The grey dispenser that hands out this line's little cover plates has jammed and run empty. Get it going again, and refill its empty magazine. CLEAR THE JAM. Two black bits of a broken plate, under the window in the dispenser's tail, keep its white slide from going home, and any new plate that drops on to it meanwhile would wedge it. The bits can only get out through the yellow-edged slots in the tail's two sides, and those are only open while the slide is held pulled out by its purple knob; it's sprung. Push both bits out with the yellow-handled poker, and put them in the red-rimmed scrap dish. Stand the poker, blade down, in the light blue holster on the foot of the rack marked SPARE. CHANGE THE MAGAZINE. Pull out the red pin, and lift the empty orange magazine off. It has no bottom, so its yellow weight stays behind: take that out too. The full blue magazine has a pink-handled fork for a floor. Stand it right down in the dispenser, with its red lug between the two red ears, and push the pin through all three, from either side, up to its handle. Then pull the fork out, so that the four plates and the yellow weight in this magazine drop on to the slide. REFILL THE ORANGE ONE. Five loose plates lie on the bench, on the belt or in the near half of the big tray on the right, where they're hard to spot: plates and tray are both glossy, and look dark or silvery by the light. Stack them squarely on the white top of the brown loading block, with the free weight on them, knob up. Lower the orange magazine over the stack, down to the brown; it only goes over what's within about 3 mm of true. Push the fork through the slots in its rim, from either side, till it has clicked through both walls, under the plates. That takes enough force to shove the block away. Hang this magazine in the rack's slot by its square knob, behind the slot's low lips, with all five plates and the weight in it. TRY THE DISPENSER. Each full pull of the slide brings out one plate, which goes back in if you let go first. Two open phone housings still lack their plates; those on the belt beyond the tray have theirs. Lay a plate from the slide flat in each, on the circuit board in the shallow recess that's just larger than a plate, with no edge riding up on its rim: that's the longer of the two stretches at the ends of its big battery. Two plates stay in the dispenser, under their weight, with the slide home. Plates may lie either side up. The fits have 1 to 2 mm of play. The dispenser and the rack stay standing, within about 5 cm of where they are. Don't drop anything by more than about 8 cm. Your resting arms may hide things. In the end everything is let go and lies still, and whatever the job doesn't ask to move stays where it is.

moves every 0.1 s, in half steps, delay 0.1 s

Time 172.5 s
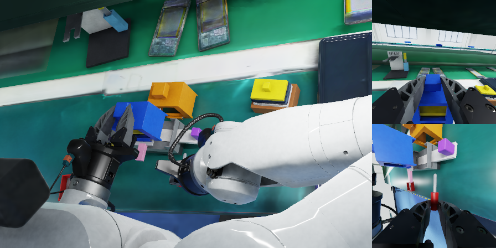C555 R404685312430569516568572484015e523611294 L386661348523516596597493478030e300616281

L502510500
L502510500
L502510500
L500510500
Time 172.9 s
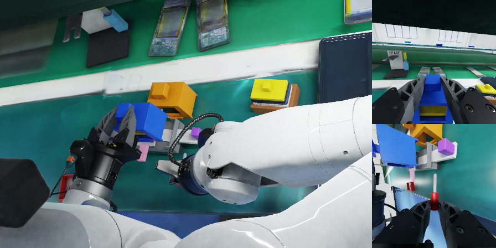C555 R404685312430569516568572484015e523611294 L386663348523516596597494478030e300618281

L502510498
L502510498500502498490
L502512500
L500510500
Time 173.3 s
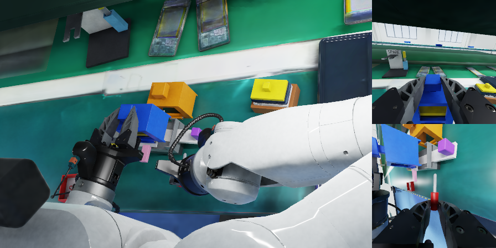C555 R404685312430569516568572484015e523611294 L386664348524516596597493477030e300619280

L500504500
hold
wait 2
L500504500
L500508500
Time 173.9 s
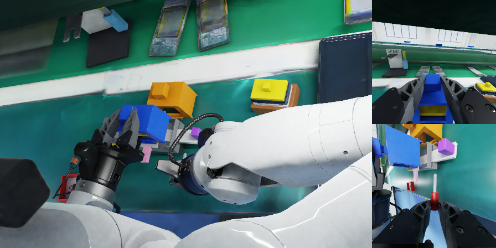C555 R404685312430569516568572484015e523611294 L386665348524516596597493477030e300619280

L500510500
L500512500
L500510500
L502508500
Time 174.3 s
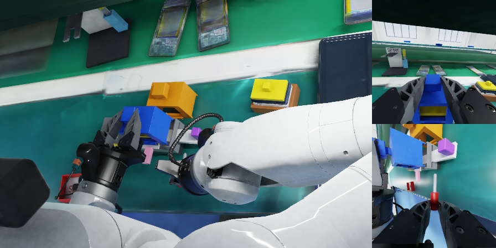C555 R404685312430569516568572484015e523611294 L386668348524516596597493477030e301620280

L500504500
L496502500
L494502503
L494502503
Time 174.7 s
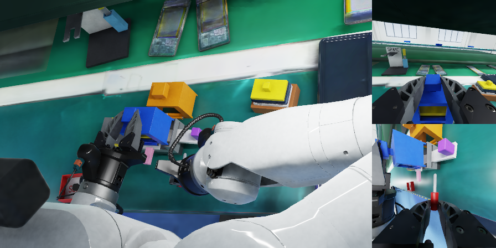C555 R404685312430569516568572484015e523611294 L386668348524516596597492477030e301620280

L498502500500500504490
L502502500503500508490
L504504500503500510490
L506506499503500510490
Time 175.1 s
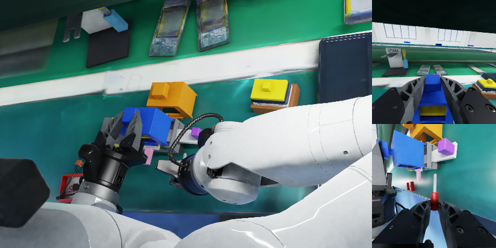C555 R404685312430569516568572484015e523611294 L386668348524516596597496477030e301621280

L504506500501498506490
L500504500
L500506500
L502508500
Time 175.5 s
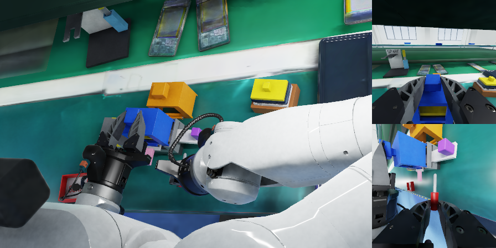C555 R404685312430569516568572484015e523611294 L387669348523516596597499477030e302623279

L502510500e503510486
L502506500e503508486
L500508500
L500508500
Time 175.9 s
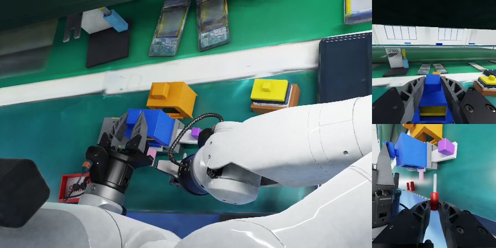C555 R404685312430569516568572484015e523611294 L387671348522516596597499477030e302624277

L500510500
L500506500
L500506498
L502504498
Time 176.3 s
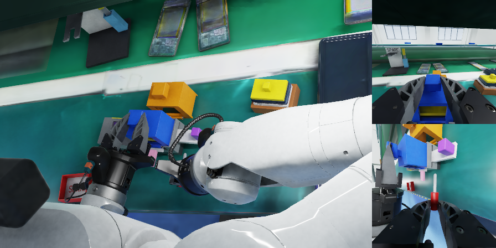C555 R404685312430569516568572484015e523611294 L387672348522516596597499477030e303625277

L502504498
hold
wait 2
L500502500500500502516
L500502500500500502516
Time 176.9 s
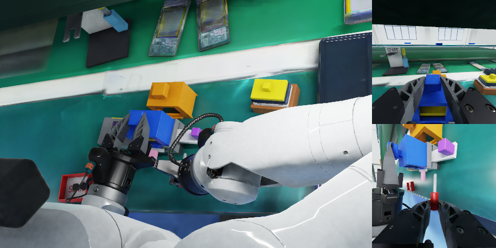C555 R404685312430569516568572484015e523611294 L387673348522516596597499477031e303625277

L500502500500500500514
hold
hold
hold
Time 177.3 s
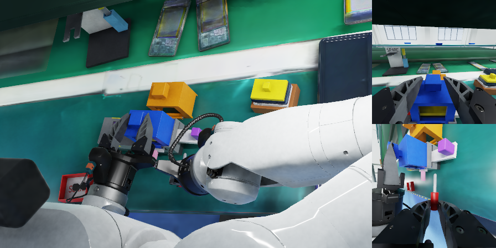C555 R404685312430569516568572484015e523611294 L387673348522516596597500477045e303625277

hold
L500488496
L497476494
L499470494
L499470494
L497468494
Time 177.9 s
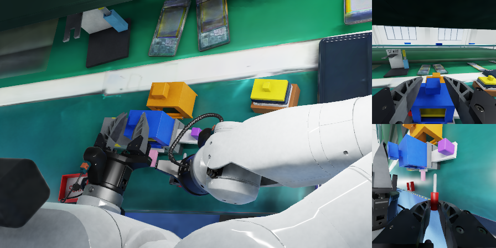C555 R404685312430569516568572484015e523611294 L387669347522516596597499477045e302623277

L497468494
L500476496
L500488498
L500496500
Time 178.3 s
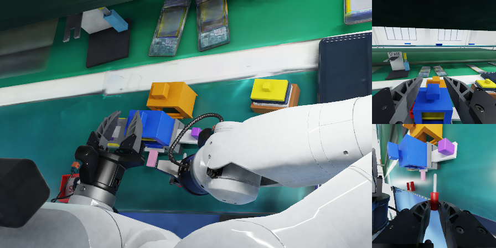C555 R404685312430569516568572484015e523611294 L387664346523516596597499477045e301620278

hold
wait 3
L502498502500502502500e500498502
L513498507502508502500e498496502
L525498516504514504500e498496504
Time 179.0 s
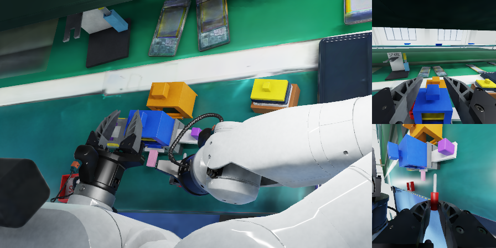C555 R404685312430569516568572484015e523611294 L387663346524516596597500476045e300619278

L532500523505520508500e499494506
L540498527505526508500e499492508
L545498530507530509500e497490508
L549500530505532512500e499492510
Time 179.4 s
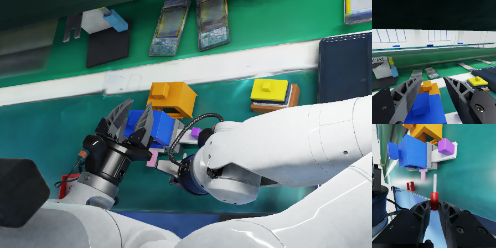C555 R404685312430569516568572484015e523611294 L397664350542515590590505457045e300618280

L547502530505534512500e499490510
L545498528505536512500e497488510
L538500527503536512500e497488510
L534498523501534512500e497488512
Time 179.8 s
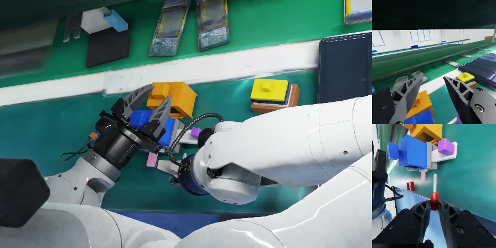C555 R404685312430569516568572484015e523611294 L407664354561517578577512437045e300616281

L528496522499532512500e499488512
L523492516499532510500e499488510
L515490513499530508500e499488508
L509490509499526506500e499490508
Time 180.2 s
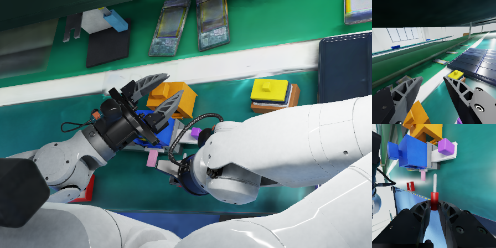C555 R404685312430569516568572484015e523611294 L413664355577524560558515420045e299614283

L505488510499522506500e499490506
L503488506499518506500e499492506
L501488506498512504500e498494504
L500494504498506502500e500496502
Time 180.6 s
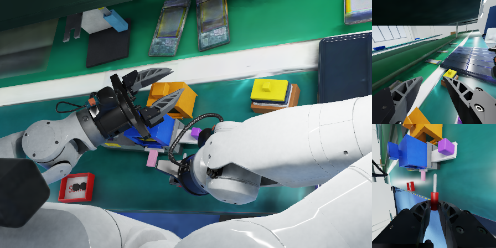C555 R404685312430569516568572484015e523611294 L415662356584528547544515412045e299612284

L498498504e500498502
hold
hold
hold
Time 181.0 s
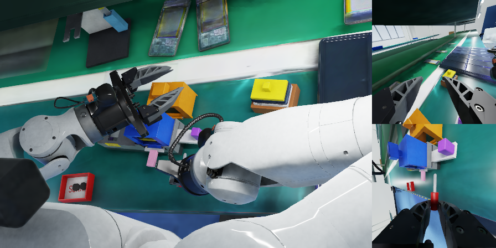C555 R404685312430569516568572484015e523611294 L415661356585528545543515411045e299612285

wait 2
Le500500500
L498506504500504500500e502504502
L497512508500510502500e503508506
L493514515498514504500e505512510
L492514519498516504500e507514513
L488516521498518504500e510516517
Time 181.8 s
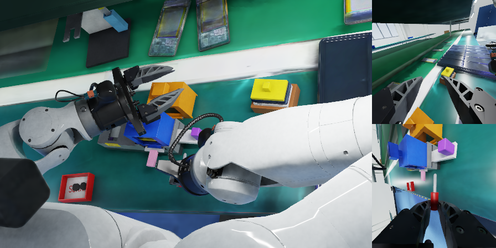C555 R404685312430569516568572484015e523611294 L414664357588531537534514407045e300614286

L486518521496522504500e510518521
L482514524495524507500e512518527
L478508524495524507500e513516529
L476504522495526507500e515512533
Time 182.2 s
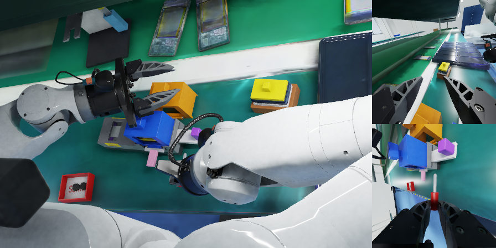C555 R404685312430569516568572484015e523611294 L411668360591536520517511402045e302617291

L472500521495526507500e515510537
L470494519495524507500e515506537
L467488517492524505500e515502537
L467484513492524505500e515500537
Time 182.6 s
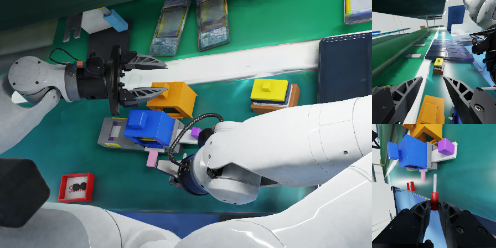C555 R404685312430569516568572484015e523611294 L405668362591540500497506400045e305618297

L469480513494520505500e515498535
L473480510496518504500e513496531
L477482508496516504500e512494527
L483484508496510502500e510494519
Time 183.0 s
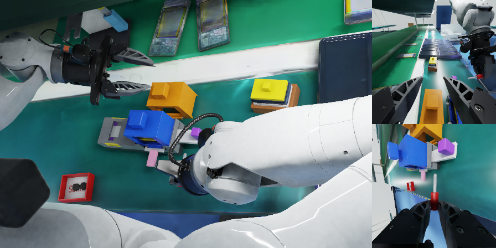C555 R404685312430569516568572484015e523611294 L399664363589543484481501402045e307618304

L490490505498506502500e505498512
L496498502e503500506
hold
hold
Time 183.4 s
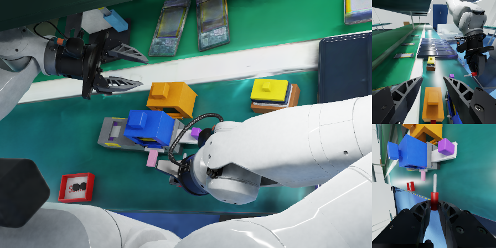C555 R404685312430569516568572484015e523611294 L397662364587544480478500403045e308617306

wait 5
R494502501502498498490e496506504
R480510502504494498490e483524512
R456518506506492497490e468548521
R433524510508492497490e450574524
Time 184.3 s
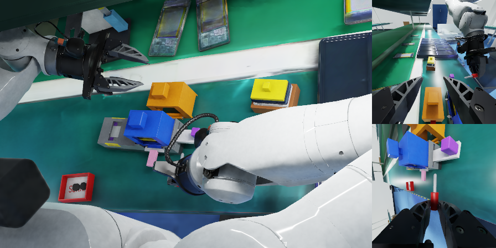C555 R402686313431570516569571488015e521615295 L397662364587544480477500403045e309617306

R411518516510492499490e433594520
R397512521508498501490e420606509
R392502526504506504490e411610494
R396496529499512506490e408608478
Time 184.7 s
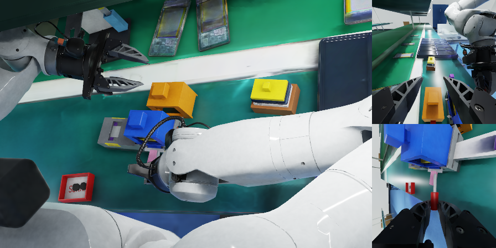C555 R385690317432571520571570495015e508632298 L397662364587544480477500403045e309617306

R410492530495516507490e411596466
R430494528492518505490e420578461
R450496522492516505490e437556465
R471500513494512503490e460534475
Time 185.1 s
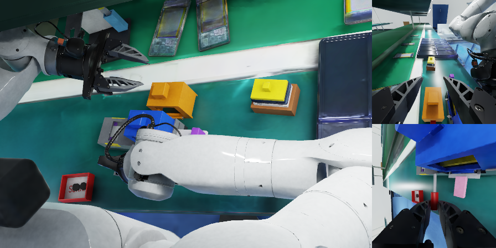C555 R370689324433569525569572487015e492649293 L397662364587544480477500403045e309617306

R488502503496506500490e483514489
R496500500
hold
hold
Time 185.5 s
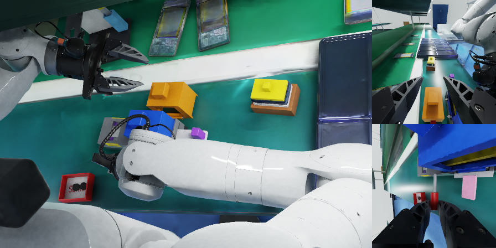C555 R367689325433569526568572483015e487652291 L397662364587544480477500403045e309617306

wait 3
R501498510502502500490
R504498520506506499490
R504498522506504499490
R503500516
R503500516
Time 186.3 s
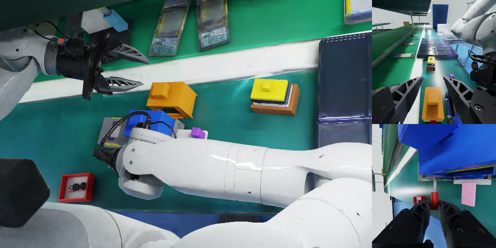C555 R368689328434569530567572482015e487652291 L397662364587544480477500403045e309617306

R504498518
R504498518
R506498522
R508498525
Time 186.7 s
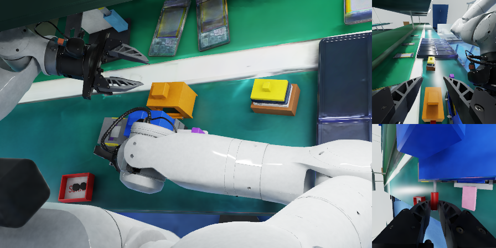C555 R368689329433569528567572483015e487651292 L397662364587544480477500403045e309617306

R509498529
R509498533
R511496535504506498490
R513498535504506498490
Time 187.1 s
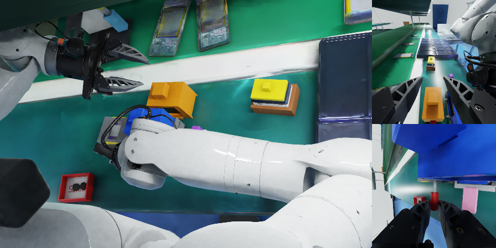C555 R367689330433569527567572483015e487651292 L397662364587544480477500403045e309617306

R513500533
R513502529
R515502529
R515502531
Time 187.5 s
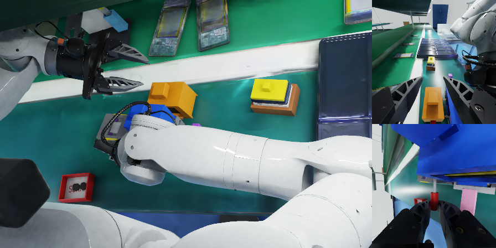C555 R368688332433569528567572483015e487651293 L397662364587544480477500403045e309617306

R515502533
R515502533
R512502527
R505500514
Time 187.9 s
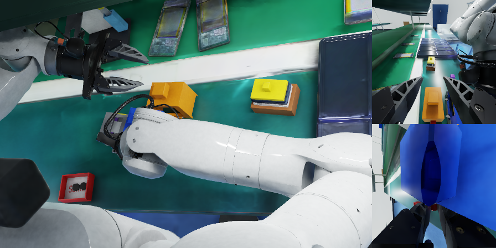C555 R369688336434569529567572482015e487650294 L397662364587544480477500403045e309617306

R505500516
R508500517
R507500515
R507500513
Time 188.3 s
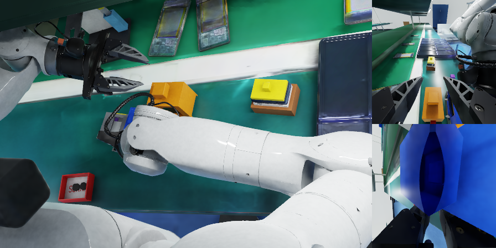C555 R369688336434569529567572482015e487650294 L397662364587544480477500403045e308617306

R507500513
R507500513
R507500513
R507500513
R507500513
R507500513
R507500513
R507500513
R507500513
R507500513
R507500513
R507500513 L484514495e495498492
R507500513 L440550483500498504500e482490474
R507500513 L388590464501496510500e470478454
R507500513 L359606444499496516500e465470447
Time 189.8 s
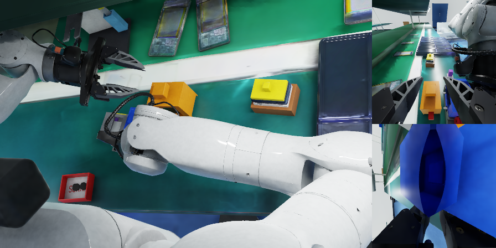C555 R369688336434569529567572482015e487650294 L389668362587545481477502403045e307616303

R507500513 L362592436499498516500e470468452
R507500513 L403560450499500512500e481476468
R507500513 L458528476499500506500e493490487
R507500513 L491506493
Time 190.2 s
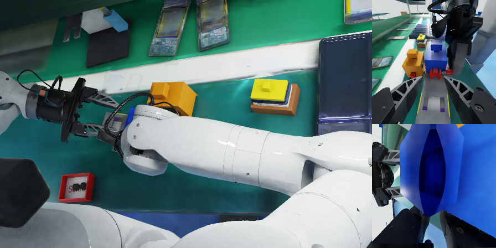C555 R369688336434569529567572483015e487650294 L367684352583553481478500402045e302611295

R507500513
R507500513
R507500513
R507500513
R507500513
R507500513
R507500513
R507500513
R507500513
R507500513
R507500513
R507500513
R505500512 L500512500
R503500510502506500490 L500524500
R503500510502508500490 L500532500
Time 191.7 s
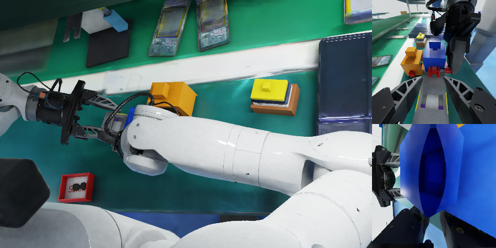C555 R369688337434569529567572482015e487650294 L367685352583553482478501402045e302611295

R503500506502506498490 L500530498
R502500502 L498522498
R500500500500504500490 L498520498
R498500498500506500490 L498522500
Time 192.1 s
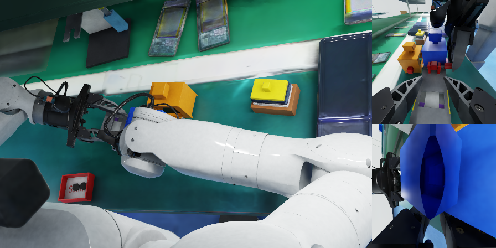C555 R369689337435569532567572480015e486651294 L367689352583553482478501402045e303614296

L500520498
R497500494500502500490 L498516498
R495500492500504500490 L498514496
R495500492 L495516494
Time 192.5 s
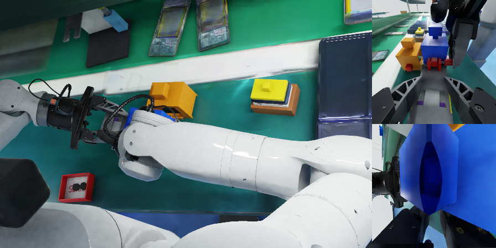C555 R369689338437569535566572477015e486651293 L366692352583553482478501402045e303616297

R495500492 L495514492
R495500492 L493516491
R495500492 L493518491
R497500492 L493520489
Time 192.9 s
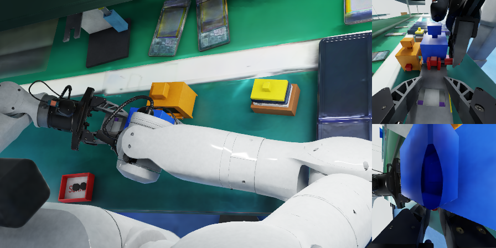C555 R369688338437569535566572477015e485651293 L366692352583552482478502402045e304616297

R498500496 L493520489
R500500500 L493520489
R500500502 L493520489
R503500506 L493520489
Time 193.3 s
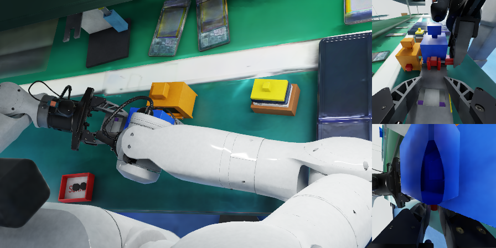C555 R368689337437569535566572477015e485651293 L366692352584552482478502402045e304616297

R503500510 L493520489e501494508
R503500508 L493520489e501494508
R503500510 L493520489496502504500
R503500514 L493520489496502504500
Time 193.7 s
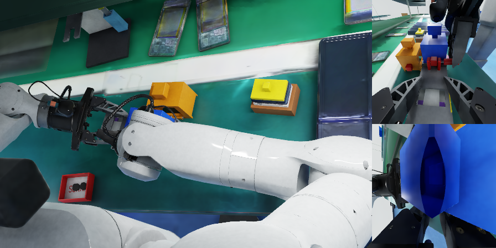C555 R369689338437569534566572477015e485651293 L366692352584552483478503402046e303615297

R503500514 L493520489496500504500
R503500508 L493520489496500504500
R503498508 L493520489496500504500
R503498508 L493520489496500504500
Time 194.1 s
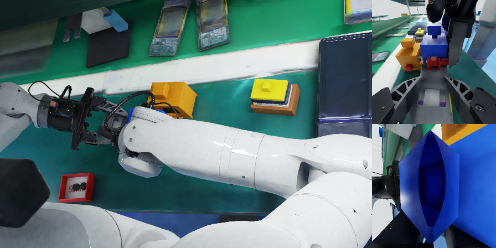C555 R369689340437569534566572477015e485651294 L366692352584551482478503402046e304615298

R503500508 L493520489496500504500
R503500508 L493520489496500504500
R503498508 L493520489494500505500
R503498508 L493520489494500505500
R503498508 L493520489496500504500
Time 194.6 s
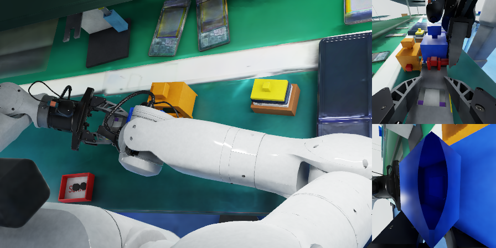C555 R369689340436569534566572477015e485651294 L366692352584551482478502402046e304615298

R503498508 L493520489497500506500
R503498508 L493520489497500506500
R503498508 L493520489496500504500
R503500506 L493520489496502504500
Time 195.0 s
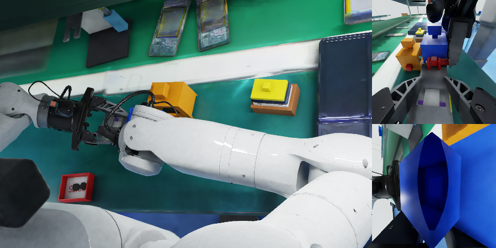C555 R369689340436569534566572477015e485651294 L366692352584551483478502402046e303615298

R503500508 L493520489496502504500
R503498508 L493520489496500504500
R503498506 L493520489496500504500
R503498506 L493520489496500504500
R502500504 L493520489496500504500
R500500502 L493520489496500504500
R500500502502504500514 L493520489496500504500
R502500502502504500514 L493520489496500504500
R500500500500500500511 L493520489496500504500
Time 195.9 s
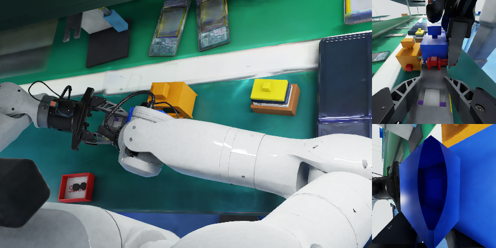C555 R369689341437569536566572477022e485651294 L366692352584551482478503402046e304615298

R497502492 L493520489496500504500
R497502492 L493520489496500504500
R497500494 L493520489496500504500
R497500494 L493520489496500504500
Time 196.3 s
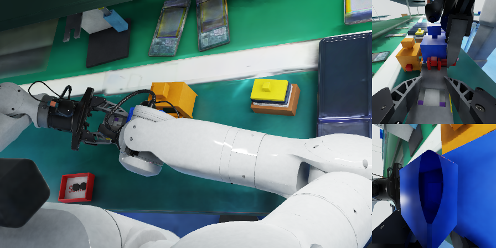C555 R369689341437569535566572477027e485651294 L366692352584551482478503402046e304615298

R499498484 L493520489496500504500
R498496472 L493520489496500504500
R500498480 L493520489497500506500
R504498480498500498500 L493520489497500506500
R508498477495498494500 L493520489494500505500
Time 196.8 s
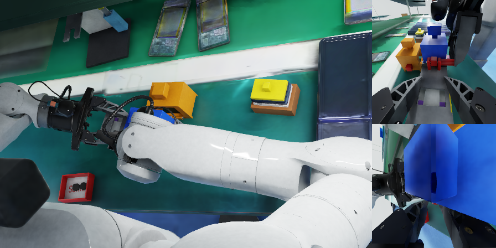C555 R369688337437570535566571477027e486651293 L366692352584552483478503402046e304615298

R514500477493494491500 L493520489494500505500
R519500482491494489500 L493520489496500504500
R515498493493496491500 L493520489496502504500
R514498497495496490500 L493520489496502504500
